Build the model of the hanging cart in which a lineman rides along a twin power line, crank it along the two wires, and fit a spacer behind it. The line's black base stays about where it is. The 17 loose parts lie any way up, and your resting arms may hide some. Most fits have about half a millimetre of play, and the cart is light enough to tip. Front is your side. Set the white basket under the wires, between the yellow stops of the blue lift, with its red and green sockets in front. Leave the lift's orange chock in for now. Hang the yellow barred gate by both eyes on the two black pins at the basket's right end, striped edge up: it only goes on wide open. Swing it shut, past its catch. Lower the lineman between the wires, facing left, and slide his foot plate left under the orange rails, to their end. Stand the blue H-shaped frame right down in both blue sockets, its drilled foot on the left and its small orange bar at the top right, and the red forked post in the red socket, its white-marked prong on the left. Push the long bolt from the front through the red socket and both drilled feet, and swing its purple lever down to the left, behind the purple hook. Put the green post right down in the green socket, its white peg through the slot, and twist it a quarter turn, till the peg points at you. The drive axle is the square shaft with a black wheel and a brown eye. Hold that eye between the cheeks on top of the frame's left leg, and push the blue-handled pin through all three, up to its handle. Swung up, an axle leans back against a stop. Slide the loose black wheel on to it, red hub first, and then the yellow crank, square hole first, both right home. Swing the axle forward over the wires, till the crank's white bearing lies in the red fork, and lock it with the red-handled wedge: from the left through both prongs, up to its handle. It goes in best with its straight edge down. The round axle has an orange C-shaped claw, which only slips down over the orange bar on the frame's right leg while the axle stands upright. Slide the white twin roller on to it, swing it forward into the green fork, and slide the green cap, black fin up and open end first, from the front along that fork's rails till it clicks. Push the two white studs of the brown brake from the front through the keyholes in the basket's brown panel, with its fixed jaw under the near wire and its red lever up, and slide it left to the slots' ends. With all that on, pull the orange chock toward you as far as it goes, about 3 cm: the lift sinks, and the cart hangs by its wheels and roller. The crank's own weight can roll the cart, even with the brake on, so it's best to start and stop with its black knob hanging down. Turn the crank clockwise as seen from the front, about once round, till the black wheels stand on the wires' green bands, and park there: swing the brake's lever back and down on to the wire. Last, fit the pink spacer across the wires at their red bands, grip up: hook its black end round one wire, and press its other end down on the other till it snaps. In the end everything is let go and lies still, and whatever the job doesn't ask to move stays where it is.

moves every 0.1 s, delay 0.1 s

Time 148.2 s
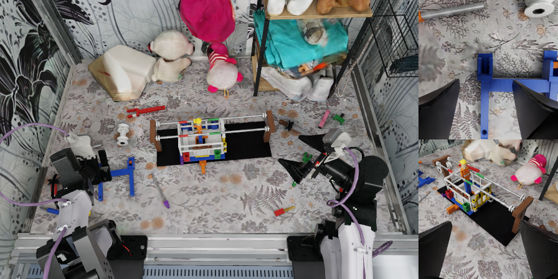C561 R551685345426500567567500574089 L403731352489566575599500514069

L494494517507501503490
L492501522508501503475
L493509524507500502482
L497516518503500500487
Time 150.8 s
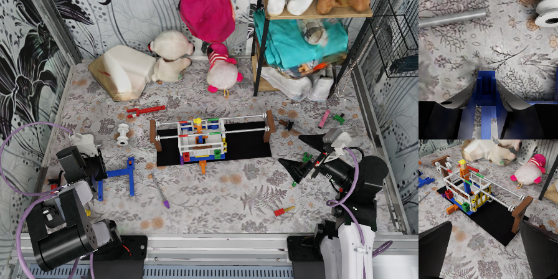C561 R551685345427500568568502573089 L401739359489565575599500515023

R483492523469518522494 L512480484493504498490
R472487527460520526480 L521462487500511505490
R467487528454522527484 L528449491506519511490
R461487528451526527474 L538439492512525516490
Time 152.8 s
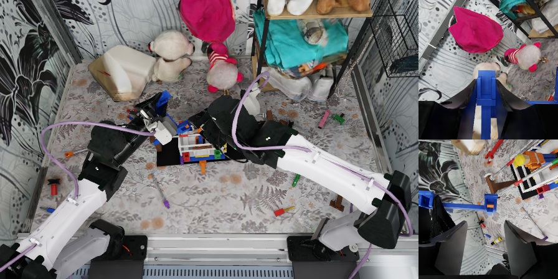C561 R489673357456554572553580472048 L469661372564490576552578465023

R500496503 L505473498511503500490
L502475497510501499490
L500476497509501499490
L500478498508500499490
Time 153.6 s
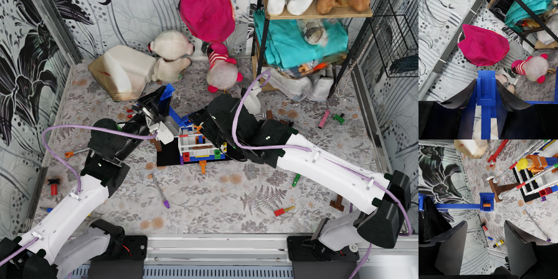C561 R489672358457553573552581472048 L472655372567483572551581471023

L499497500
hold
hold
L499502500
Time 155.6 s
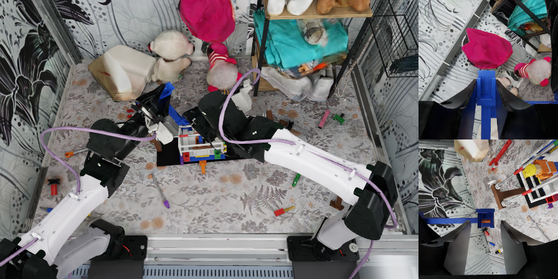C561 R485675364458552574551581472039 L472654371568482571551581472023

R503502505
R504503505
R504503505
R503503504500501498461
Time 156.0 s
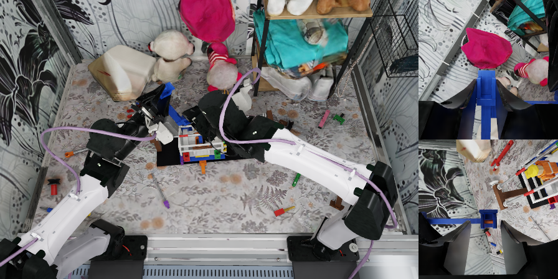C561 R485674364458551575550582472039 L472654371568482571551581472023

R502504502500501498461
R501504501500500498475
R500501501500500499480
R500501500500500499480 L501502500
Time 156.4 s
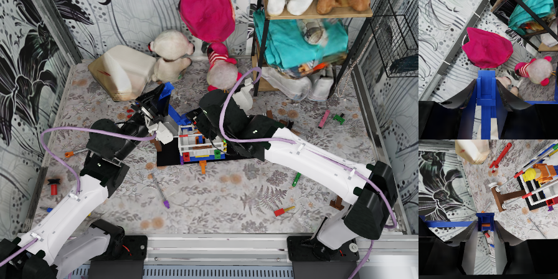C561 R485675365459552575551581472020 L472654371567482572552581473023

R500501500500500499480 L501502500
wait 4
L501501500500500500515
L501500500500500500515
L500501500500500500514
R501498499
R501493499
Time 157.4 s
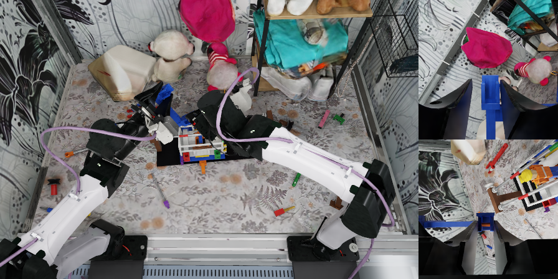C561 R485677365460554574553580471020 L472654371568482571551581472036

R500493499
R500493499
R500493499 L499503497499500501500
R500493499 L498505494497500501500
R500493499 L495507485497500502500
R500493499 L492508477496499502500
R501494499 L490504473497499501500
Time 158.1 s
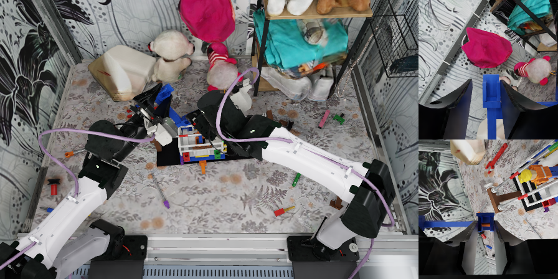C561 R485677365460554574553580471020 L471653369568482571551581472036

R501494499 L491501474498499501500
R501495499 L493504483498499501500
R500496500 L495509491497498502500
L497514498495498502500
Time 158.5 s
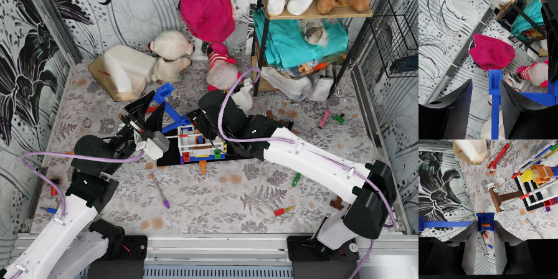C561 R485676365459553575552580472020 L469649360568477569553581475036

L499515502495498503500
L499514503495498502500
L499513503496498502500
L499512503496498502500
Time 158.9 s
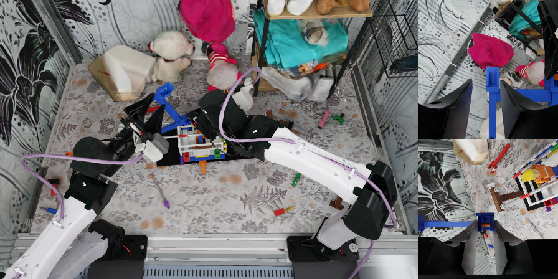C561 R486675365459552575552581472020 L468649359568478570552581474036

L499511503496498502500
L499509502497498502500
R499502500 L499506502
R499502500 L499504501
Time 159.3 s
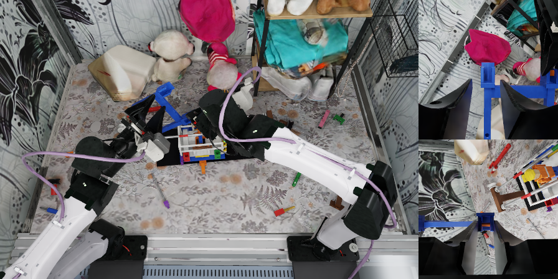C561 R485675365459552575552581472020 L468652360568481571552581472036

R499502500
R499502500
R499502500 L500498500
R499502500 L500497499
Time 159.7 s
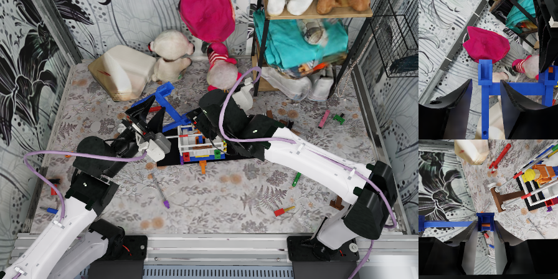C561 R485675365459552575552581472020 L468653360567483572551581472036

R499502500 L500497499
R499502500 L500498499
R500502500 L500498499
R500502500 L500498500
R500502501
R503501508505497492490 L499505497494503496500
R505500516509494484490 L498512494488505492500
R511492538517492471490 L492525484477508486500
R519486558523492460490 L487538477467511481500
R529488567526494450490 L479548470459511475522
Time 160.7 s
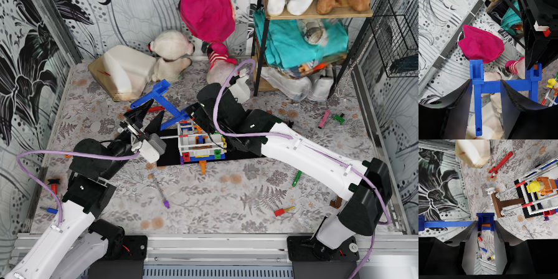C561 R485671373462548579564575485020 L465656357568484571557572461036

R536493567527495444490 L476553466453512470522
R537506551524497443490 L478559466453510468540
R536514539521498444490 L482562467454509467529
R530522522516497451490 L489561473459508471525
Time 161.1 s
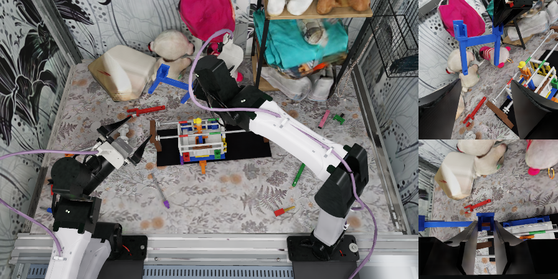C561 R492669390478541588589545501020 L454666350565489575571542444074

R524527512511496457490 L491557478464506475507
R518531503505497468490 L493541486475503482500
R513531499501498477490 L494530492484500488500
R509523498500499486490 L498517495490500493500
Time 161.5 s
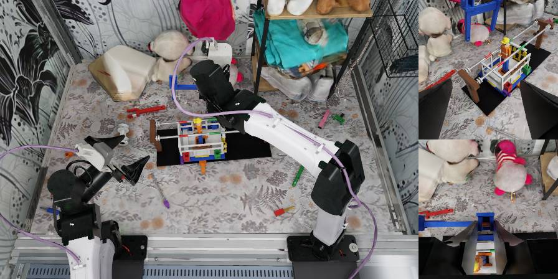C561 R498674394489537592599511507020 L448681345563497578578509438089

R505517498500499491490 L500510497493501495500
R504514498499500493490 L501506498495501496500
R504513498499500495490 L500506499495501497500
R504513498499500495490 L500506499496500498500
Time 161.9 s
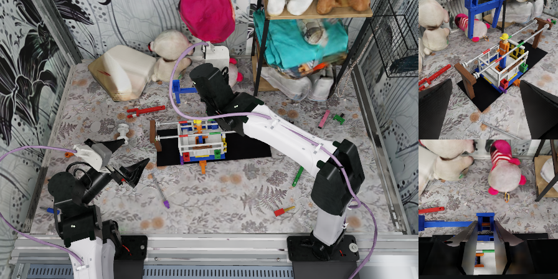C561 R499676394491537593600505508020 L447682345562497578578504438089

R503513498499500495490 L500505499496500498500
R504511497498500495490 L500505500497500498500
R502507498499500497490 L500504500497500498500
R502504499 L500503500
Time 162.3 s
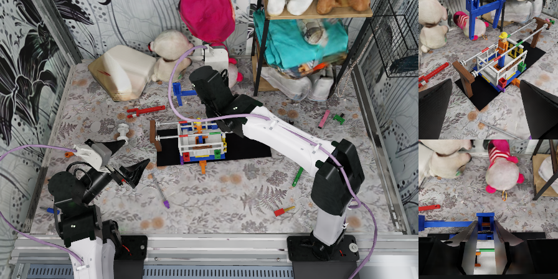C561 R500678394492537592600502508020 L447683345562498578578502438089

R502504499
R501502500
hold
hold
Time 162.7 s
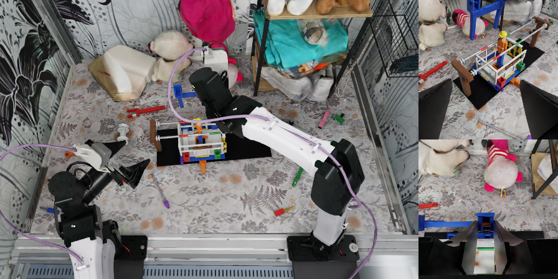C561 R500679394492538592600500508020 L447684345562499578578500438089

hold
R503508499495500499490
R506518498490500497490
R505527498485500496490
R501533500481499497490
R497529506483500501490
R495523509486501504490
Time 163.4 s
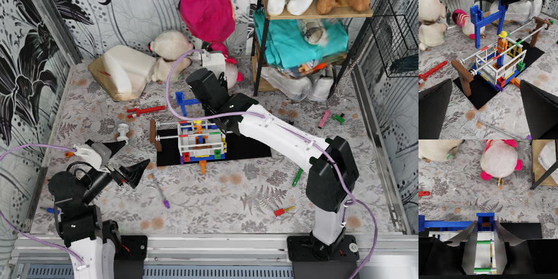C561 R501686393495548587600495509020 L447684345562499578578500438089

R495521504490501505490
R494519500493500505490
R496516497495500504490
R498516496495500503490
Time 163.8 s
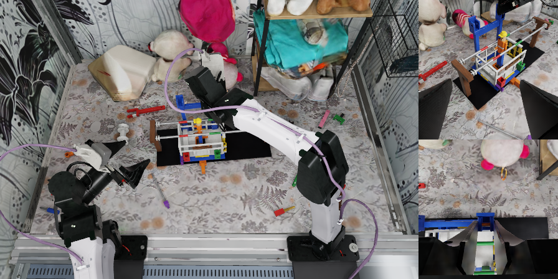C561 R500693395495555583600497508020 L447684345562499578578500438089

R499515497496500503490
R498511498496500503490
R497507499497500503490
R497504500498500503490
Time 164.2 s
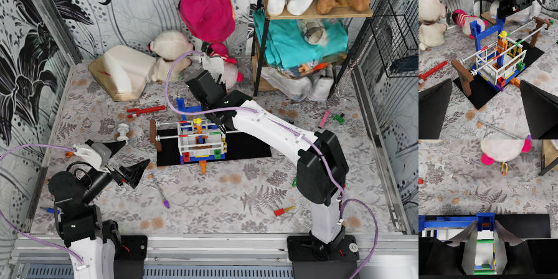C561 R500695394495557582600497508020 L447684345562499578578500438089

R497504500498500503490
R498504500498500503490
R498504500498500503490
R499504500
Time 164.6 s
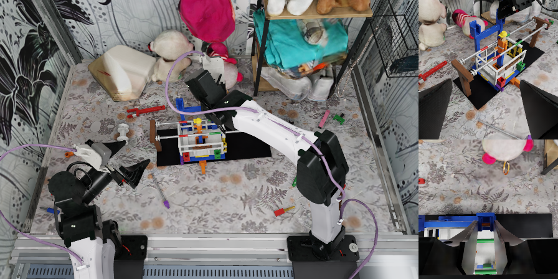C561 R499696393494558581600499508020 L447684345562499578578500438089

R500503501
R501503501
R502502501
hold
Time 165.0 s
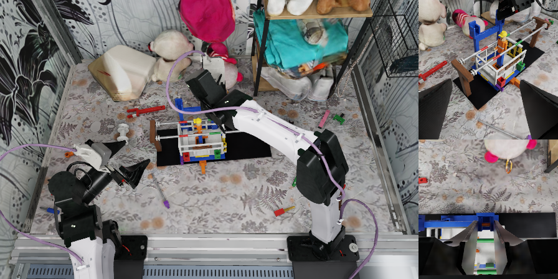C561 R499696394493558581600501508020 L447684345562499578578500438089

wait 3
R501501500
R502502500
R503503500
R503502500500501500490
hold
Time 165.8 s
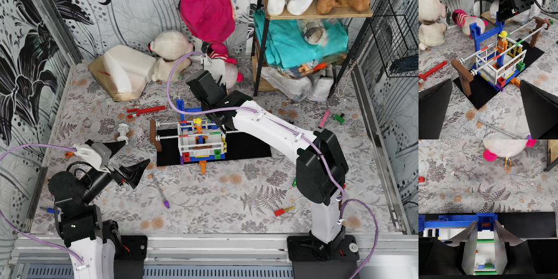C561 R500698394494559580600500508020 L447684345562499578578500438089

R500497500
R500497499
R500497499
R500497499
R500497500
R500497500
R500497500
R500497500
R500497500
R500497500
R500497500
R500497500
R500498500
hold
R500499500
R500501500
R500502500
R500503500
R500504500
R500506500
R500507500
R500508500
R500508500
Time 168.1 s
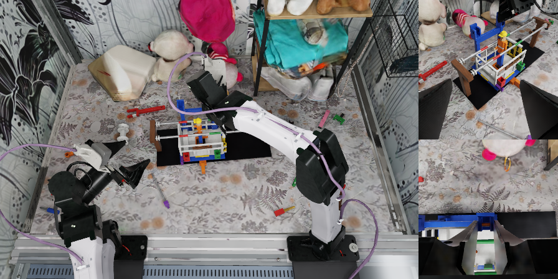C561 R500698394494559580600501507020 L447684345562499578578500438089

R500508500500499500490
R500507500
R500506499
R500506499
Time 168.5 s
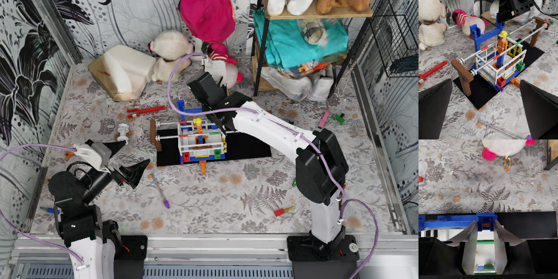C561 R500699394494559580600501507020 L447684345562499578578500438089

R500506499
R500505499
R500505499
R500502500
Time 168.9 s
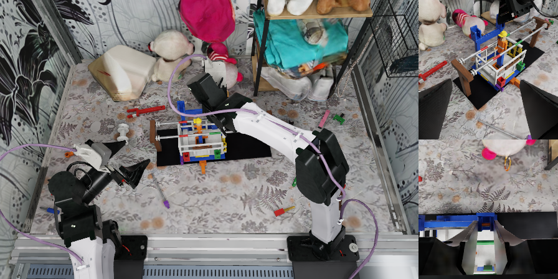C561 R500700394494559581600501507020 L447684345562499578578500438089

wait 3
R499501500
R499502500
R499506500
R499509501
R499512500
R499513500
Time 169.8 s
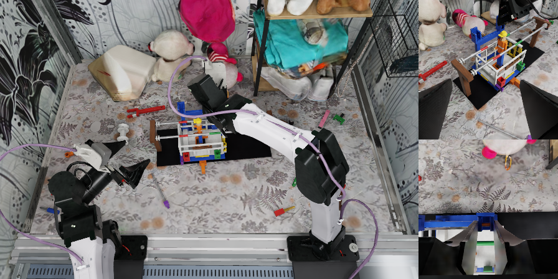C561 R500702394493559581600501508020 L447684345562499578578500438089

R500512500
R500510500
R500507500
R500505500
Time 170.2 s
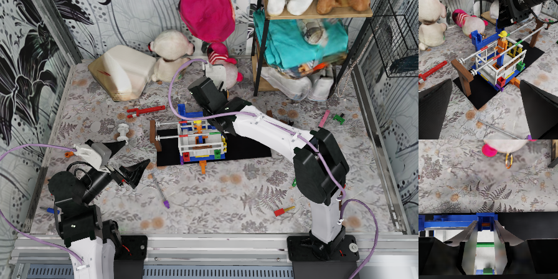C561 R500704394493559581600501508020 L447684345562499578578500438089

R500504500
R500504500
R500504500
R500503500
R500503500
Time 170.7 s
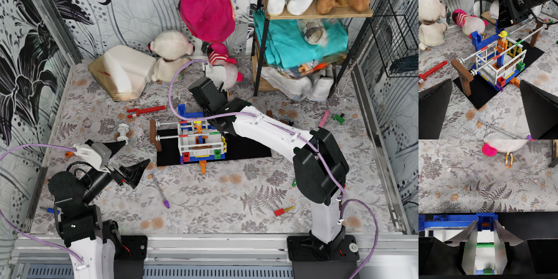C561 R500704394493559581600501508020 L447684345562499578578500438089

R500503500
R500503500
R500503500
R500503500
R500503500
R500503500
R500502500
R500502500
R500501500
R500499500
R500498500499500500515
R500498500499500500515
R500498500499500500514
R501498500
R501498501
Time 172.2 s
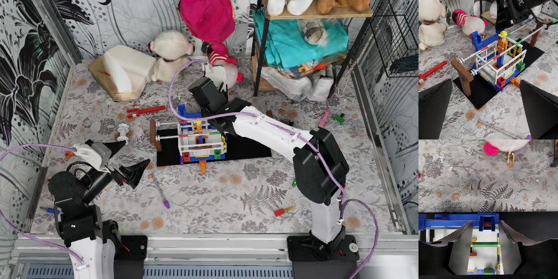C561 R500705393492559580600502509034 L447684345562499578578500438089

R501498501
R501498501
R501494501 L491501512496491496500
R501490501501501500500 L482502524491482491500
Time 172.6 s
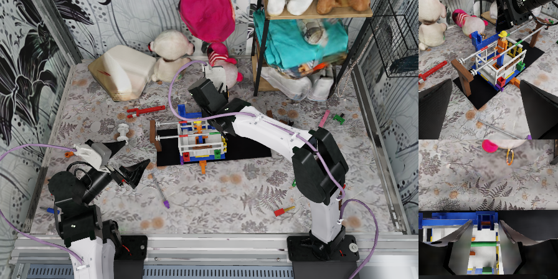C561 R500706393493561579600500509034 L447684345562499578578500438089

R500484501 L475506541480473484500
R501481500501501500500 L471508552473467479500
R501477500 L471507558469465476500
R502475499 L471503559469463476500
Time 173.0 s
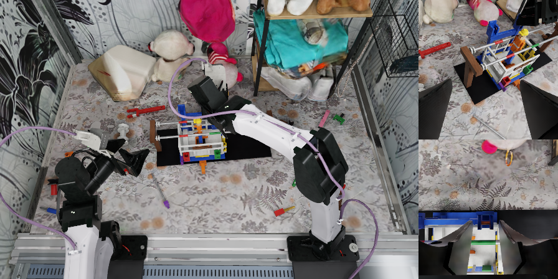C561 R500703393493561579600500509034 L443691355547513587587475457089

R502473499 L473506555467462476494
R501472499 L475509550465462476494
R501469496501498503500 L478513546464463475492
R501467493500495506500 L480516543463463475500
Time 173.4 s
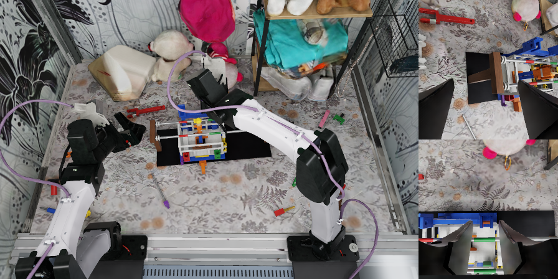C561 R500696393493560579600500509034 L437699372524543587585447503083

R513466484500491513500 L483517539462464475493
R525455476501487519500 L485519537461464474500
R541445466505484523500 L484522532461463475493
R547437463510482525500 L483524528460462476500
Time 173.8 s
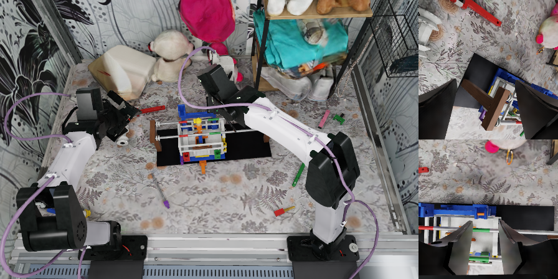C561 R506693389484564575599509513034 L433707386512572569562441552076

R545441460515479525509 L481527525460462478494
R541450459517476523509 L480527523460463479500
R537461455521472519519 L482526520463466481500
R535466452525470517513 L485524516466469482500
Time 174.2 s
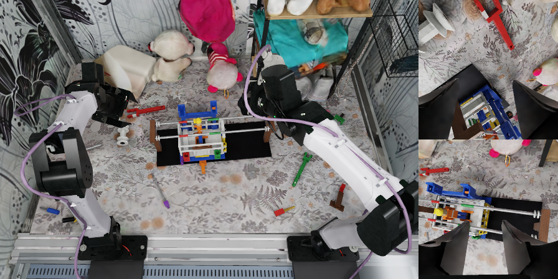C561 R526678378462550578592529526044 L427718399510591540527459587070

R530474446532467513521 L488519511471474484500
R527479441538466510513 L491515508475478485500
R519494437542466504521 L493510505479482487500
R514506435544467498513 L495507504482485489500
